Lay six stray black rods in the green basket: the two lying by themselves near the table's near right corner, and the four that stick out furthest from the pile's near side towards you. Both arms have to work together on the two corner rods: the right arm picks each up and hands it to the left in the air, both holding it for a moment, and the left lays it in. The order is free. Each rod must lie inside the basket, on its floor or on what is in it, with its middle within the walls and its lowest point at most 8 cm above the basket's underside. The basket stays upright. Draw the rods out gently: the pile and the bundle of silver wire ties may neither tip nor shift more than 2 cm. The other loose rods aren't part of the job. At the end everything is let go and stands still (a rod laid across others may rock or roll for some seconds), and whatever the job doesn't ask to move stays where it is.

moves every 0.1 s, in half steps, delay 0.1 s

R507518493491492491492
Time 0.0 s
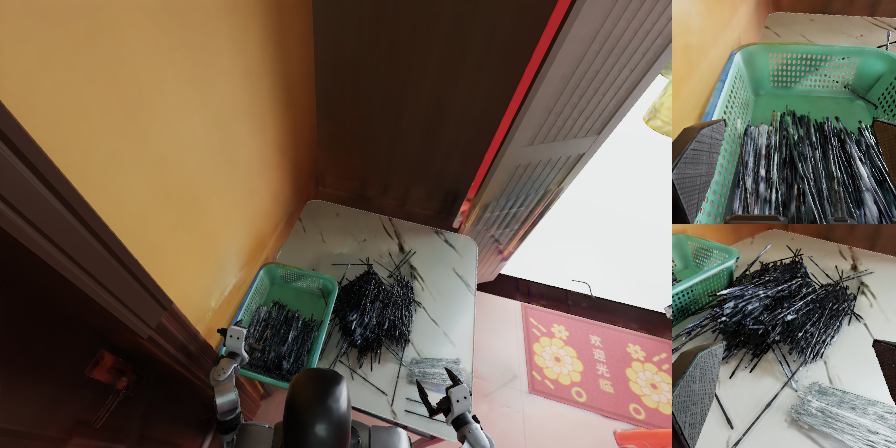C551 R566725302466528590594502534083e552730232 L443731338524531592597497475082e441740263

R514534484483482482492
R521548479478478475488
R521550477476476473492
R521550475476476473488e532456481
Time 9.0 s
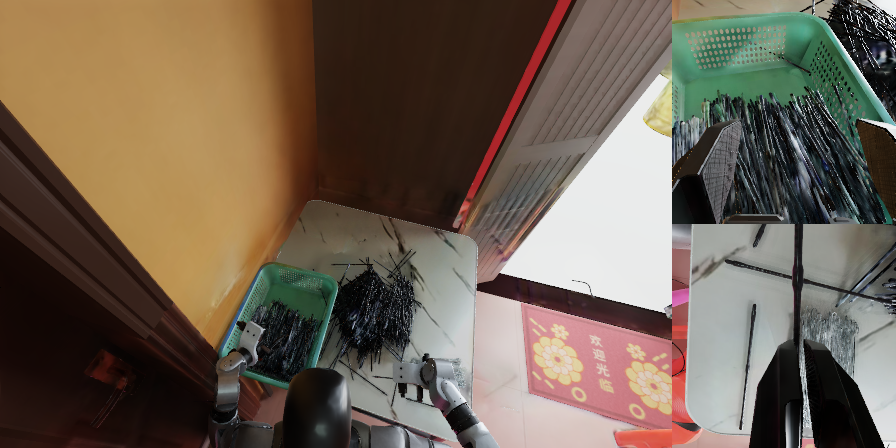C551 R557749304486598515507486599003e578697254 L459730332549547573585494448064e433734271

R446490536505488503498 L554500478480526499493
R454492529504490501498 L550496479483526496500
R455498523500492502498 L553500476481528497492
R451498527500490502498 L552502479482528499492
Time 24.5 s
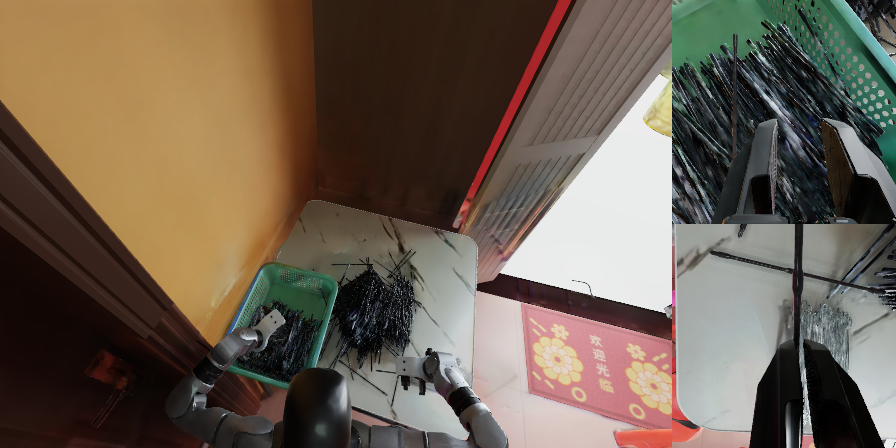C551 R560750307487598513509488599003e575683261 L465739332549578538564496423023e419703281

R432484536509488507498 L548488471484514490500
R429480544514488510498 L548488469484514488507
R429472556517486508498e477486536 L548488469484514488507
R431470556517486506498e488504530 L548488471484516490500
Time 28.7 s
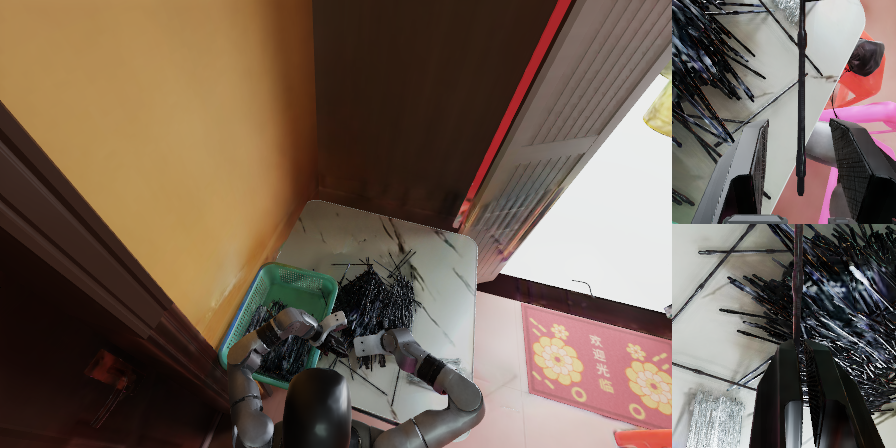C551 R530740325475592528484467593003e569682279 L512740320571567480523451416033e446706305

hold
L502498502
L502496502
hold
hold
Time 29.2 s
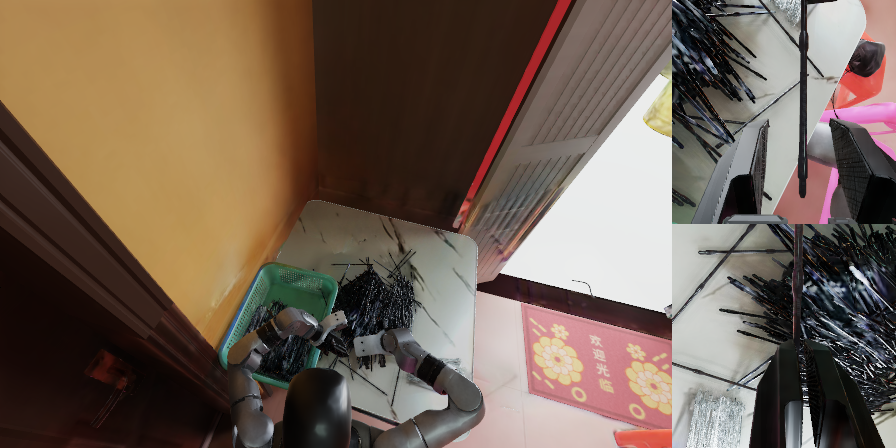C551 R530740325475592528484467593003e569682279 L512739321571567480522452415033e446706305

hold
hold
L502500498500502498480
L501498496500502500480
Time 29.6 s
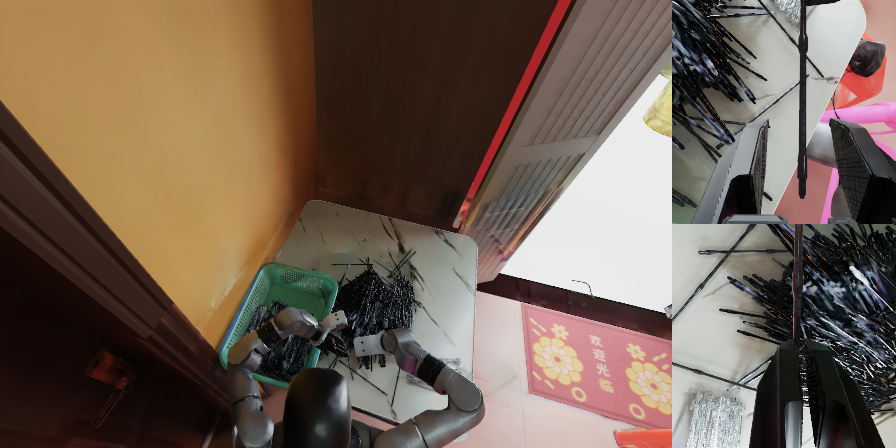C551 R530740325475592528484467593003e569682279 L512739321571567480522452415029e446706305

L502500498500500500476
L500502498500500500485
L499500496498500498495
L500500498498500500495
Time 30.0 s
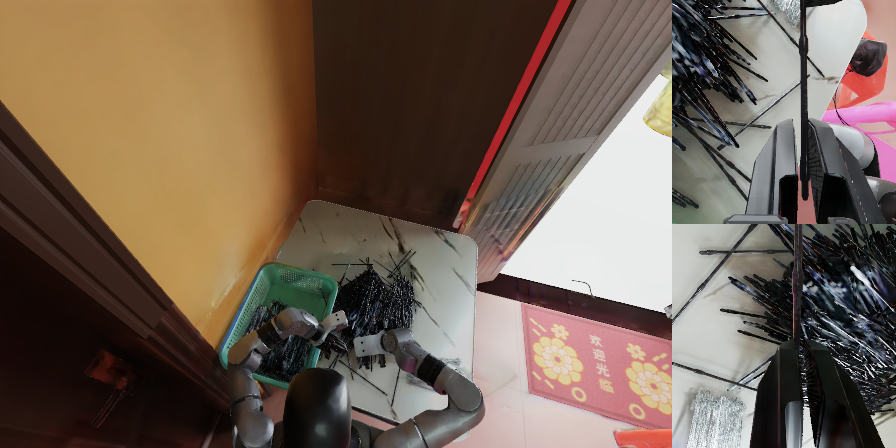C551 R530740325475593528484467593003e569682279 L512739321571568481522453415006e446706306

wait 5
R500500500500500500514
R500500500500500500514
R500500500500500500510
hold
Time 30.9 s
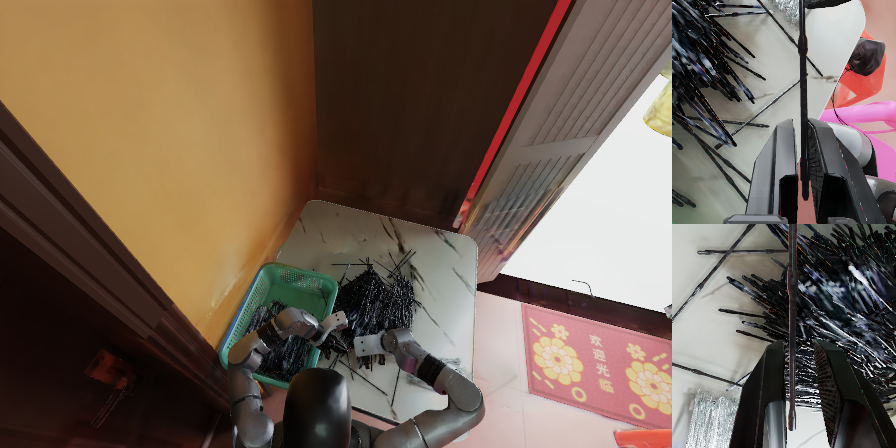C551 R530740325475592529484467593015e569682278 L512739320571568480522452415006e446706305

hold
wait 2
R518488496 L471502508506494503496
R537474491 L442504516513486508496
R547466489 L426506517518482510495
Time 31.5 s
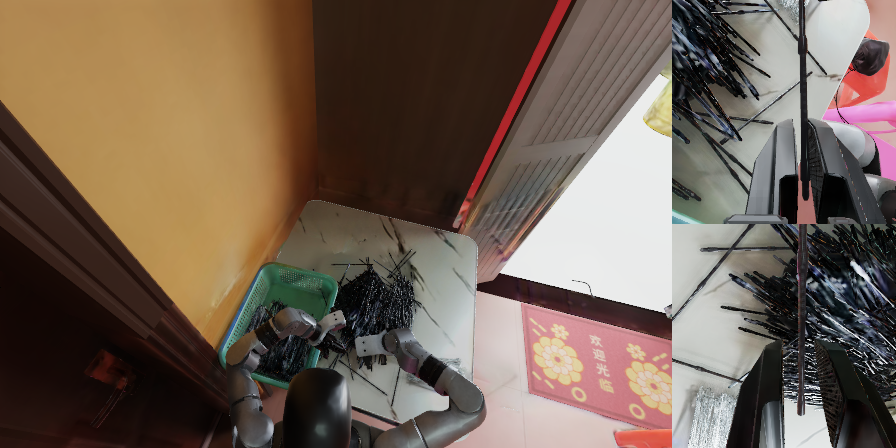C551 R532738324475592529485467593016e570682277 L509740322570569484525454415006e444705304

R527480490 L427506514518484512496
R507494495 L425506515518484512496
L426506517518484512496
L426506517518482510496
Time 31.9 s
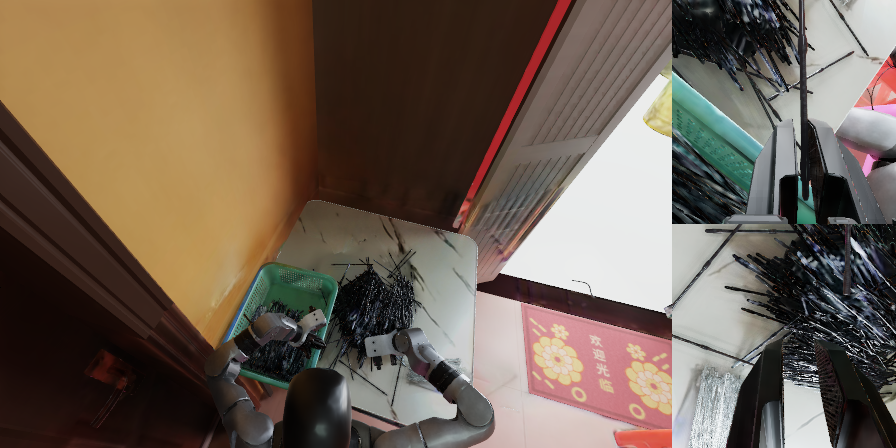C551 R537735323474592529485467593016e572680272 L494741325566575499538466414006e433704299

L426504520520482511495
L424504523520482511496
L425506525520482511496
L422510523520482511496
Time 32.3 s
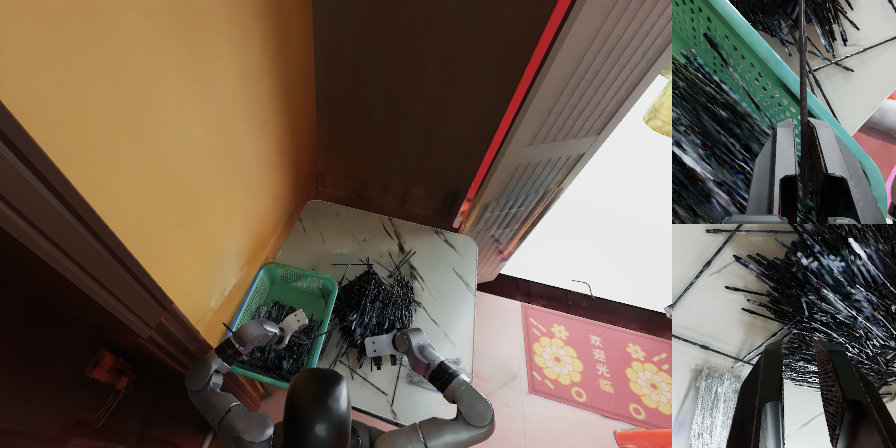C551 R537735323474592529484467593016e572680272 L481742328560579514550477417006e425702291

L424510523520482513496
L427518524522482513496
L427526524522480513496
L429528524522482513496
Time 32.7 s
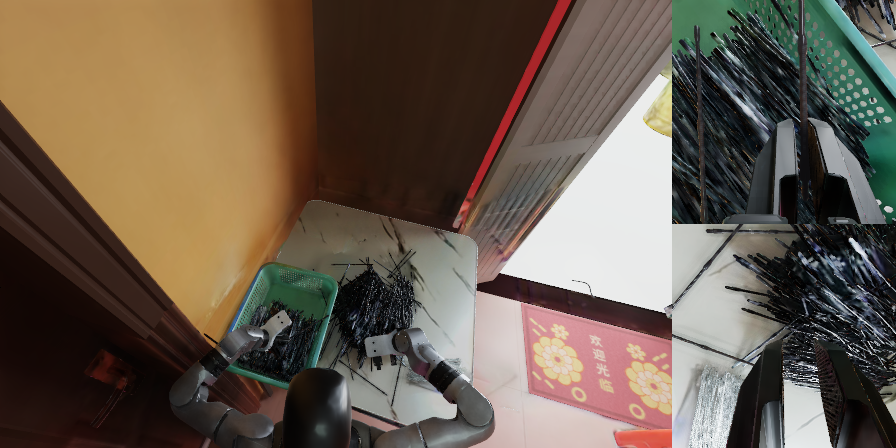C551 R537735323474592529484467593016e572680272 L467745331552581529561489421006e420701283

L435534525522482513496e487514465
L437542525522482513496e490522471
L449534523520484511496
L461528522518490510496
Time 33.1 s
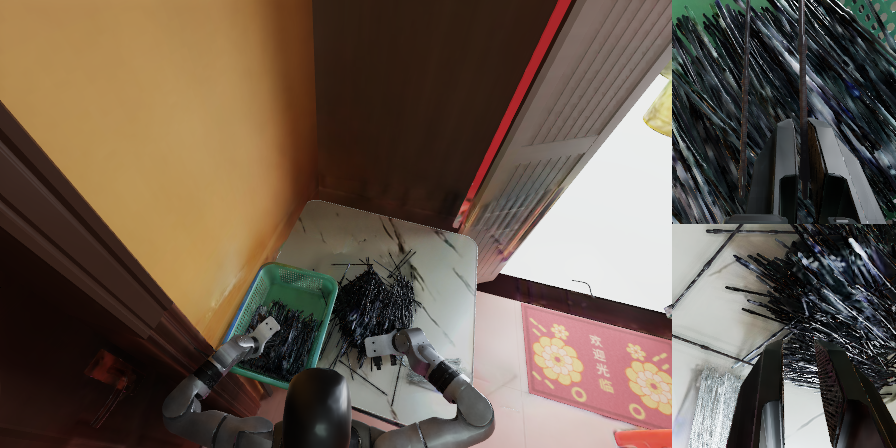C551 R537735323474592529484467593016e572680272 L457753333543580542569500428006e418703277

L470536514511492509496
L477530507507494507514
L484518500501498506508
L488508500
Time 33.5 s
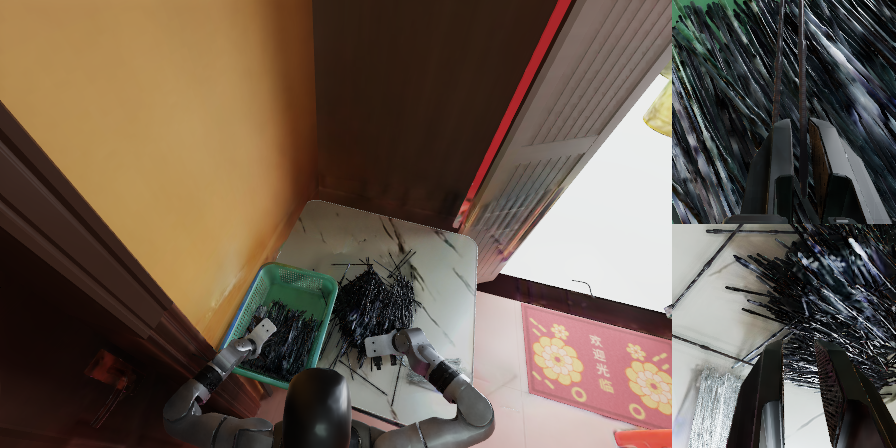C551 R537735323474592529484467593016e572680272 L453758336539578549572507431011e418705275

L490508497
L490506497
L492506497
L492474499507490495500
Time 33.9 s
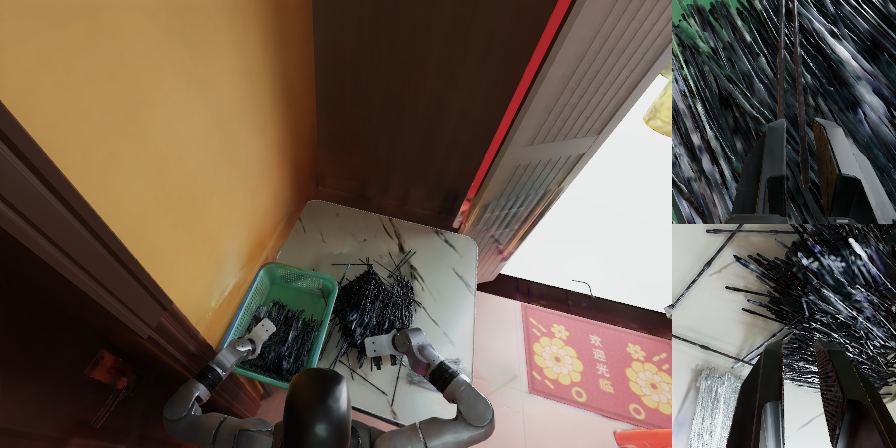C551 R537735323474592529484467593016e572680273 L453758336538578549572508431013e417705275

L492444499516482488500
L503434504518484483500
L506424515523484479509
L497418521525480476509
